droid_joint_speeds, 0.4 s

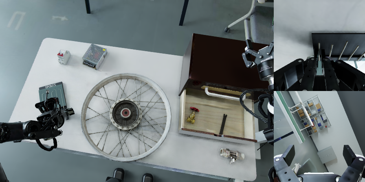R joints 60 -33 23 33 18 26 12, 662 -350 401, 97 25 9, 3 -43 90, 87. L joints -54 42 26 -84 43 23 29, 348 401 20, 46 24 -85, -46 89 0, 10. Camera 155 -5 950, 36 7 -93, 18 -98 0

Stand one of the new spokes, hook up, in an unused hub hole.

[0.00, 0.00, 0.00, 0.00, 0.00, 0.00, 0.00, 0.00, 0.00, 0.01, 0.01, -0.05, 0.01, 0.03, 0.03, 1.00]
